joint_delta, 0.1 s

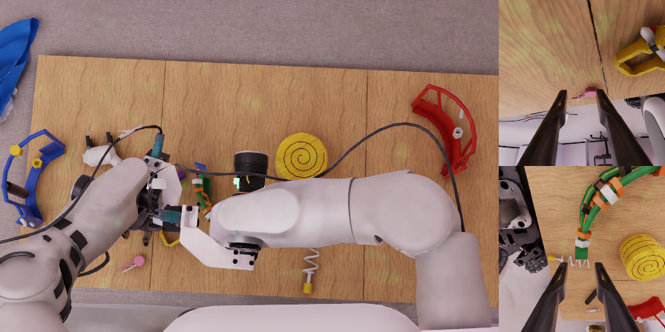R joints -95 -5 106 2 90 -5 68, 218 30 156, -1 1 -100, 99 -10 -1, 25. L joints -58 36 -86 22 -80 17 79, 226 183 47, -36 11 -93, -35 -94 3, 28. Camera 141 26 1058, 18 0 -98, -3 -100 0

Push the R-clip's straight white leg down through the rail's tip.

R500500500500500500500501 L481501459496458509485501
